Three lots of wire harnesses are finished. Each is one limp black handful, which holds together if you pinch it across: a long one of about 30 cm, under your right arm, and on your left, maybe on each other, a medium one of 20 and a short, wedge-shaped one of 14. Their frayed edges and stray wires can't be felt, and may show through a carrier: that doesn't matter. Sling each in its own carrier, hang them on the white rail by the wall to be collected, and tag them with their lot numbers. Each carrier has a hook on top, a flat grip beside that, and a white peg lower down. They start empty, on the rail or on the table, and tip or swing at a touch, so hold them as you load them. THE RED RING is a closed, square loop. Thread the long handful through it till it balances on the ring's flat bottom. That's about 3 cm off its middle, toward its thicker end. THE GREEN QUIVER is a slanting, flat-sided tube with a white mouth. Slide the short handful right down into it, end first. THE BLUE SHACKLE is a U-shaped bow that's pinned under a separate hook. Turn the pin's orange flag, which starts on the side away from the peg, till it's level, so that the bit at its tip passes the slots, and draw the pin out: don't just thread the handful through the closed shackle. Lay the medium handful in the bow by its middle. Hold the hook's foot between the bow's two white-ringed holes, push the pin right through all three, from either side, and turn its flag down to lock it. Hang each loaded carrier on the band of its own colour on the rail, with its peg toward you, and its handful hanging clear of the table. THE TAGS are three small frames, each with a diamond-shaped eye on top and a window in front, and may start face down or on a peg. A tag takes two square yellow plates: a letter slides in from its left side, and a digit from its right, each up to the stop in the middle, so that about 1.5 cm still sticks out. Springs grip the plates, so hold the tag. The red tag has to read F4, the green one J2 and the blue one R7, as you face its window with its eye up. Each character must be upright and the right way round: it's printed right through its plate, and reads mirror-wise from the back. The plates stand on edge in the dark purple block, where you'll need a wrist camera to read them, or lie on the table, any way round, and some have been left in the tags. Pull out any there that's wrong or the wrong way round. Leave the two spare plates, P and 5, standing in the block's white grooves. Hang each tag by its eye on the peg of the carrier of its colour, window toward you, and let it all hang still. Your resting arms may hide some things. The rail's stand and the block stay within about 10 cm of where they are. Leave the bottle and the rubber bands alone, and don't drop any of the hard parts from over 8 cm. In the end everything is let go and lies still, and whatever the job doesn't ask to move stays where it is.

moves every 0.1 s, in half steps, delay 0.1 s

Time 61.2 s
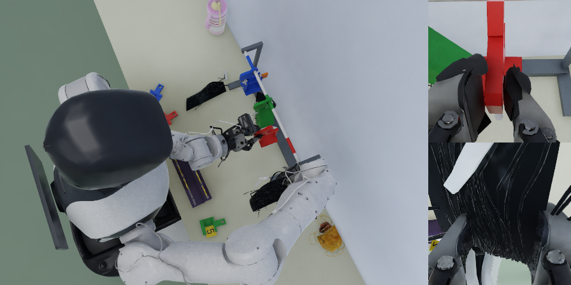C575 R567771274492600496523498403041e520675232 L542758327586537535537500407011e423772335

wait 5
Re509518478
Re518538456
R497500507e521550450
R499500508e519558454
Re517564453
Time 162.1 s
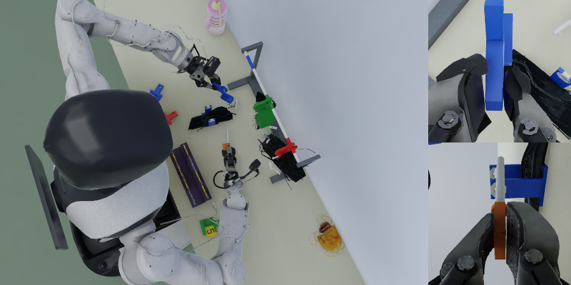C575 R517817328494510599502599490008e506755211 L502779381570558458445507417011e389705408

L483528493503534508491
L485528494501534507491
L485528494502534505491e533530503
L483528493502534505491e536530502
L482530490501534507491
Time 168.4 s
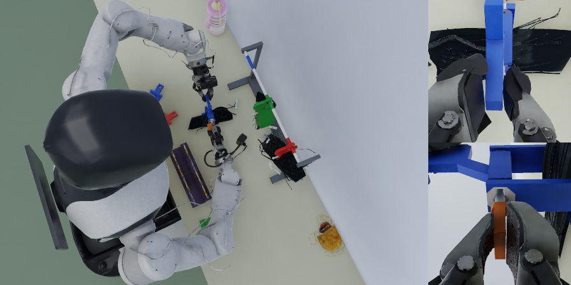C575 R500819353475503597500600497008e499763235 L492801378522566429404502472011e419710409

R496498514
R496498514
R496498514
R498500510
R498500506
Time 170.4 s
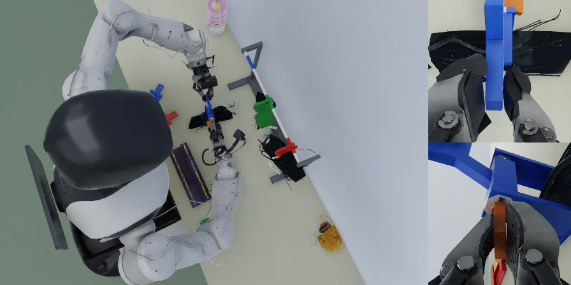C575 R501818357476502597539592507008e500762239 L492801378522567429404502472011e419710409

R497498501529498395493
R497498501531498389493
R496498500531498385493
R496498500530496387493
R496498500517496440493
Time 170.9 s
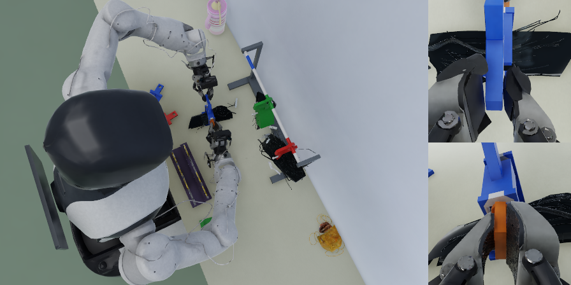C575 R503814357477500597596518522008e502760240 L492801378522567429404502472011e419710409

R496500500504498486493
R497500501500500500525
R497500501500500500525
R497500501500498500519
hold
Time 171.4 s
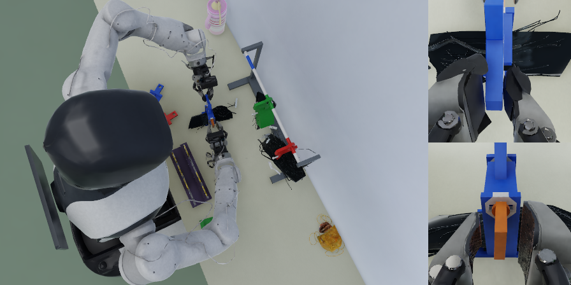C575 R503813357476500597597501524030e503759240 L492801378522567429404502472011e419710409

hold
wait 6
R507492473
R514486445
R519486434494504504540
R513482438488506508540
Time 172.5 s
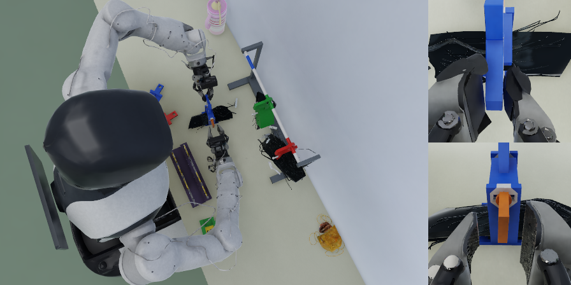C575 R504812351476500597597502524039e506757233 L492801378522567429404502472011e419710409

R504474443483510515540 L500482500e502480501
R502472449479512519540 L500462500e494468504
R498470452476512520540 L503452503
R500470452476514522528 L502450505
R500468452476514522513 L504452506501496498491
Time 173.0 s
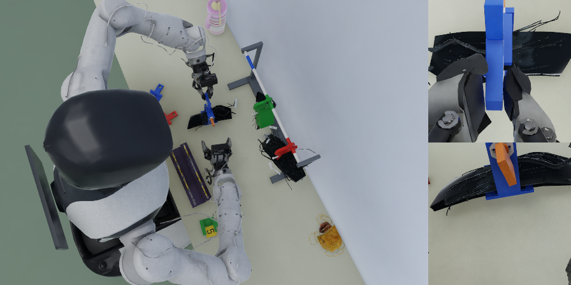C575 R505808336484517597597520512112e511749213 L491795377522566428404502472011e417705410

R498470452474514522500 L507452505501494498491
R498468452474514520500 L512458507501486498491
R498468452476514520500 L516462509501478498491e467474501
R498470452476514522500 L515468511501470498491e459474500
R500470452476514522500 L516472513501464498491
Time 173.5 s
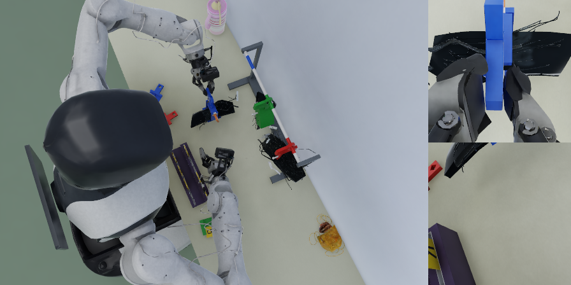C575 R505803323492539592591540491120e512740198 L494785378531566432409502460011e409701411

R500470452474512520500 L516474513501464498491
R500470452474512520500 L517474511501464498491
R500468452476514520500 L518472510501464498491
R500470452476514520500 L518472510500464500491
R500472452474514520500e496460472 L518472510500464500491
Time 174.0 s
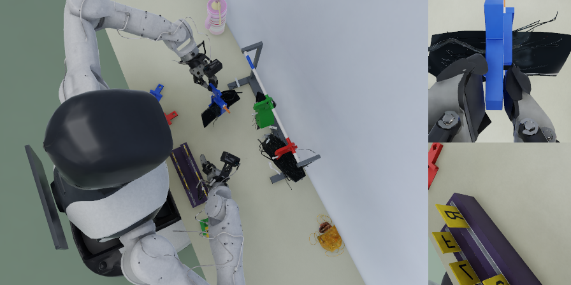C575 R504798309493559581579553469120e510731187 L498779381552567447427502431011e397699410

R500470452474514520500e497462477 L518472510501464498491
R500470452474512520500 L520470510499464497491
R502472453474512520500 L518470510499464497491
R501472455474514520500 L517472511501464498491
R500472454474514520500 L518472510501464498491
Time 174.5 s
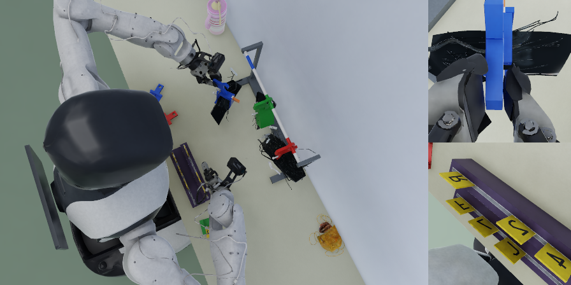C575 R503792295488576564562556446120e509724182 L503773383567567467455501411011e389699408

R502480475487508510500 L520470508501464498491
R504488495 L518470508501466498491
L518470510503466499491
L518472510503464499491
L519470506501466498491
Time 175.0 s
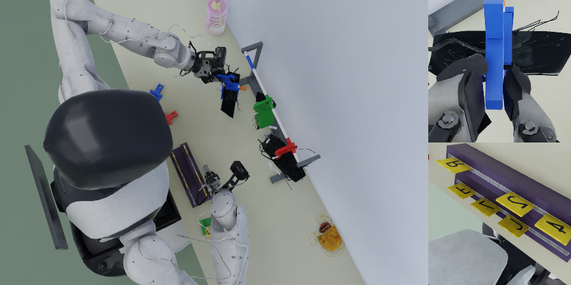C575 R503789290486580558556555438120e508721180 L508767386574567493488502401011e388699408

L519472506501466498491
L520470510501466498491
L520470508501466498491
L522468509503466497491
L523468507503468497491e556504506
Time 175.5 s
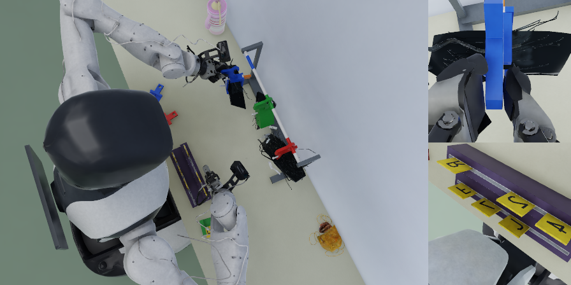C575 R503789290486580559556555438120e508721180 L512762389572567518523502403011e397697410

L528474510503476499491e552508505
L531484509501484498491
L525488513501488498491
L522490514
L522492514
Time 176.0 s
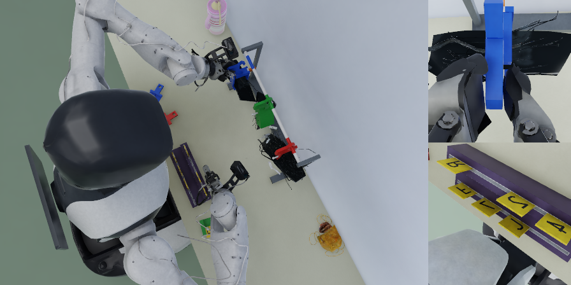C575 R503789290486580559556555438120e508721180 L518758390568567530539502408011e408697411

L519494512
L517494511
L517494511
L517492511
L515492511
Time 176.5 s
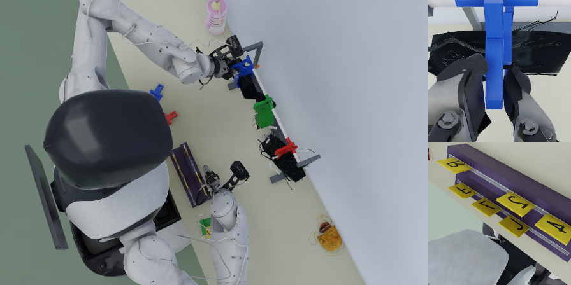C575 R503789290486580559556555438120e508721180 L522758392568567531539502408011e411697410

L511494509
L508492508
L504494506
L504494506
L504494506
L504494506
L503494503
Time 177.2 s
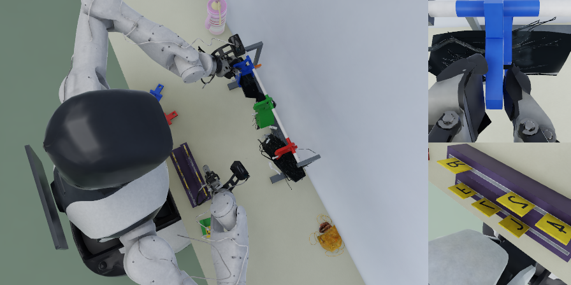C575 R503789290486580559556555438120e508721180 L523757393568567531540502408011e412696410

L501496503
hold
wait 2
L511502505499500497491
L520504508497500497491
L513506505
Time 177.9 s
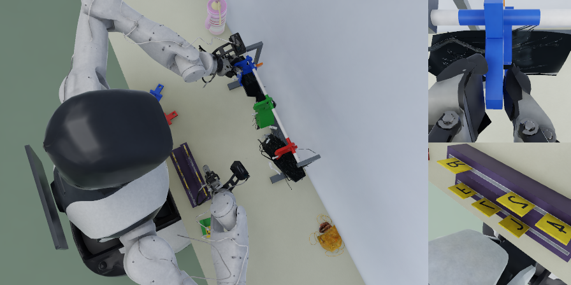C575 R503789290486580559556555438120e508721180 L525757394569566531540501408011e412697410

L506508500
L506510500498500499491
L504514500
L500516500
L499516497
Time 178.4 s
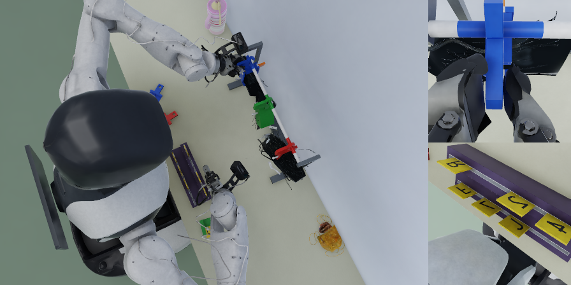C575 R503789290486580559556555438120e508721180 L527758395570565530540500408011e414698410

L499516497
L499518497
L499518497
L499512497
L499508497
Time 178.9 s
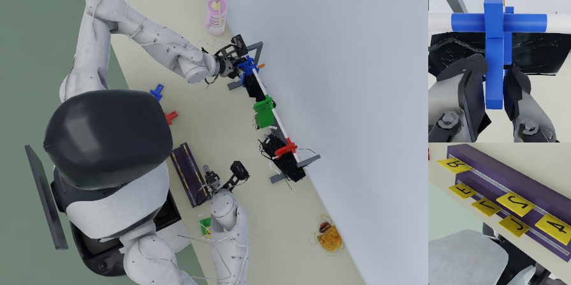C575 R503789290486580559556555438120e508721180 L527761395570565530540500408011e414699410

L498506499
L498504499
L498504499
L498504499
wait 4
R497508497496486494460 L500500500500502500525
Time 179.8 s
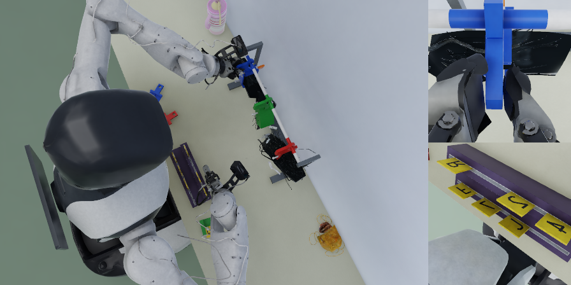C575 R503789290486580559556555438120e508721180 L527762394569565530540500408011e414699410

R493514491492472488460 L500500500500502500525
R491516490488468486460 L499500502500500500519
R492514492489470485460
R492514494491468485460 L478486491
R490516492490468487474 L458468480
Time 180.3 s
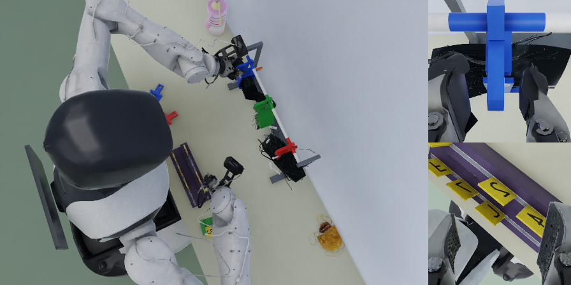C575 R502791289482586548575543450053e512720185 L526761394570565530539500408034e414698410

R493516491488470486489 L452468476498496499540
R491516490489468485500 L451480477496492500540
R490516492491468485500 L449506477488484504540
R491516490490468487500 L448524480485476505540
R491516490488468486500 L438532492487468505540e534404482
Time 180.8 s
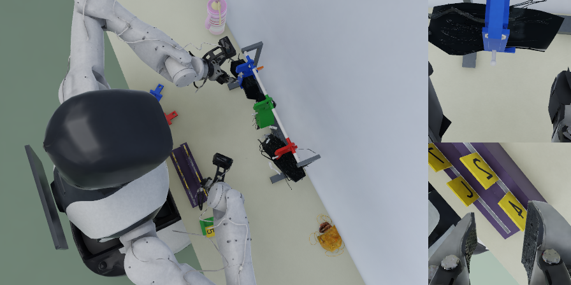C575 R500794288482592535591529471034e517719192 L515759388566568530546494412085e408694410

R491516490489468485500 L432538496486464507528e525442487
R490516492489468485500 L430546490484464508512e518482494
R491516490488468486500 L436548482482468506500
R490514492490468487500 L444548479482472506500
R491516490489468485500 L445548477480472507500
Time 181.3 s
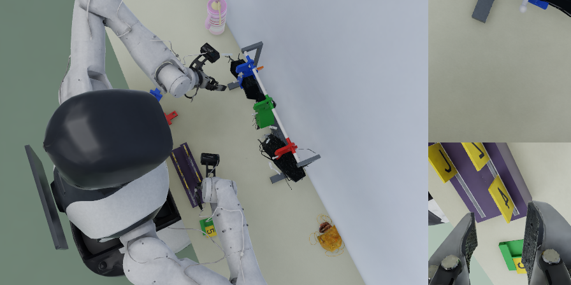C575 R498797287486597521599514497034e522717201 L500769386552576538571485431119e413685408

R491516490489468485500 L446546479481470505500e516498498
R489516489488468486500 L446546479481470505500e519490497
R489516489488468486500 L445544481482472506500
R489516489491468485500e515478552 L445544481482472506500
R491514490491468485500e514474556 L443546481482470508500
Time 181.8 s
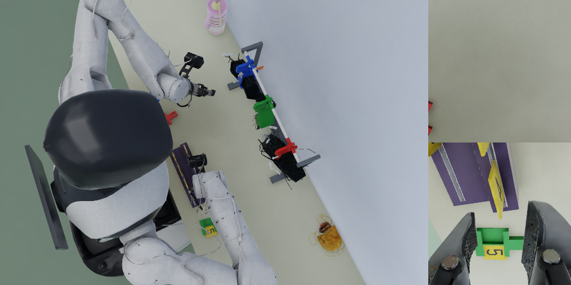C575 R495800286496600509597502524034e525715212 L486780382538585536588479457119e415687409

R492514488489466485500 L443546481480470507500
R494510493492480492500 L443546481481470505500
R495504496496494498500 L441546480482470506500
Re502484512 L441546480482470508500
Re503480514 L441546480480470507500
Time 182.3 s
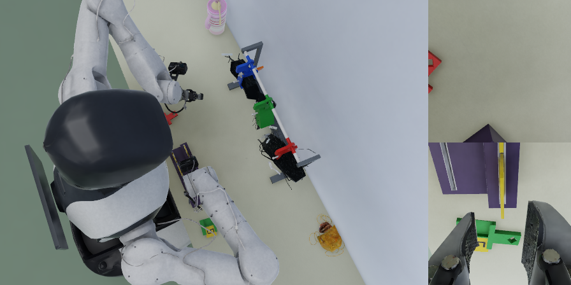C575 R493802285502600503591497541034e527712220 L473791377525592530597478487119e414692410

L442548482481470505500
L441548480480470507500
L439548479480468507500
L442546482482468508500
L440546483482468508500
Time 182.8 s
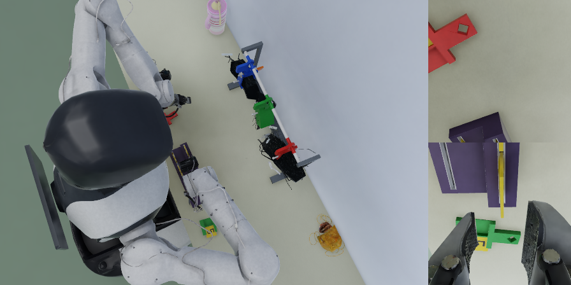C575 R493802285502600503591497541034e527710222 L459802373513597519597483518119e408697411

Re501484509 L442546484481468505500e457524499
Re501484509 L446542484482470506500
L455536488485476505500
L463530489488482504500
L476518494494488504500
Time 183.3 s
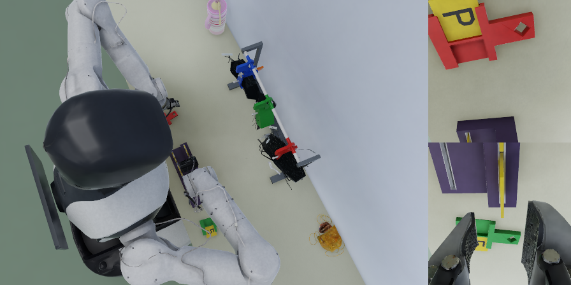C575 R493802285502600503591497541034e527708223 L446812369506600506590492543119e400701410

L483512495495490502500
L484514496495490502500
L482516497495490502500
L484512496496492500500
L486510496496492500500
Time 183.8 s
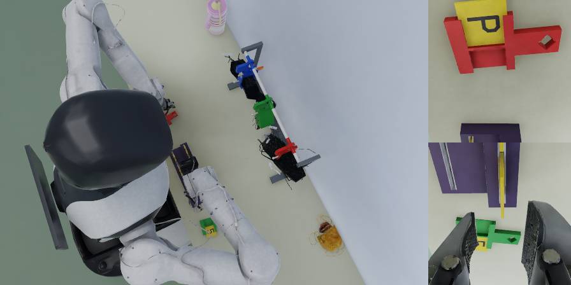C575 R493802285502600503591497541034e527708223 L442816368504600501586496551119e397702410

L486510496496492500500
Re500490506 L486510496497492503500
Re501490507 L486510496497494503500
L494508498
L498504499
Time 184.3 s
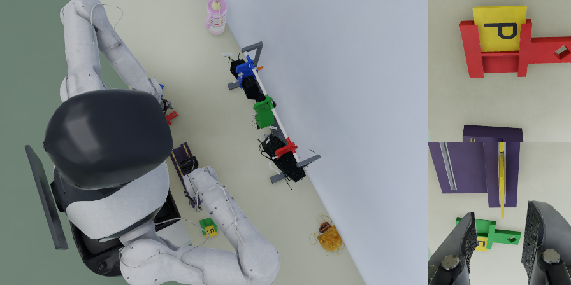C575 R493802285502600503591497541034e527707223 L439818367502600498583499555119e396703410

hold
Le492504499
Le492504499
hold
hold
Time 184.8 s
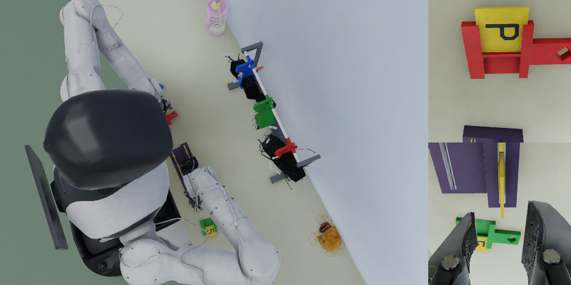C575 R493802285502600503591497541034e527707224 L439819367502600498583499556119e395704410

hold
hold
hold
hold
hold
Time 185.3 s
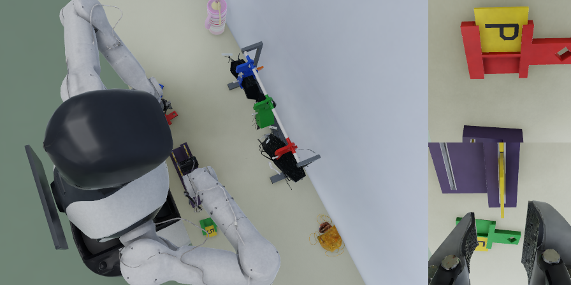C575 R493802285502600503591497541034e527707224 L439819367503600498583499556119e396704410

R501516498500500500480 L496522505500500500462
R502532496499500502480 L492546508500500500462
R499534493497500503488 L489550506499500502474
R498530495 L490544502499500502492
R499524497 L495536502
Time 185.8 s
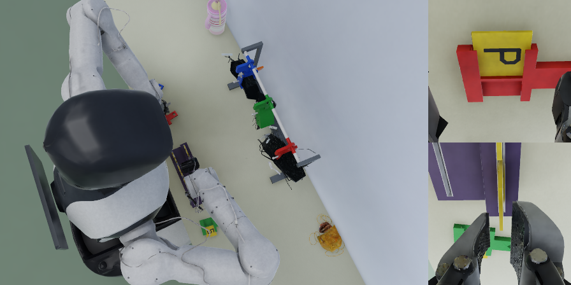C575 R494808285502600502591498541015e527709224 L438826368503600498583499556082e400706410

R499522497 L496530500
R498514499 L498518499
R496506498 L499506497
hold
R498502499500500500486 L503500499500500500460
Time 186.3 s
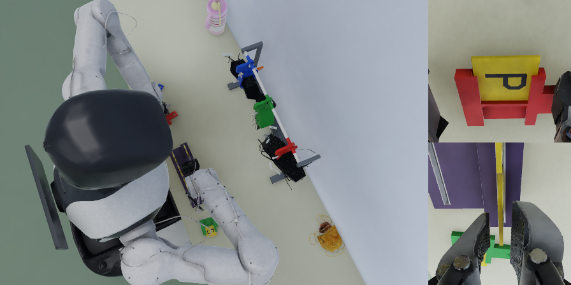C575 R494811285501600502591498541015e527711225 L437831369502600498583499556082e405708410

R498502499502500501486 L501500498500500500460
R498500499502498501495 L501500498500500500460
L501500498500500500460
L501500498500500500460
L501500498498500499460
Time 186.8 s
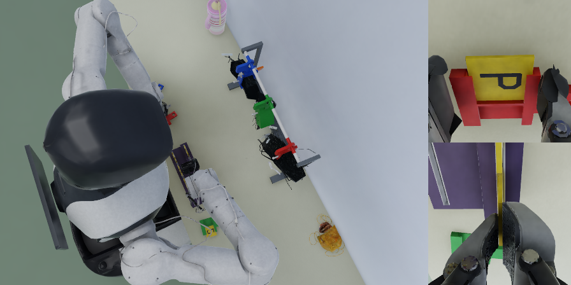C575 R494811285501600503591498541002e527711225 L438831369502600498583499556060e405708410

R498492499
R498486499
R500482500
R499486502
R499486502
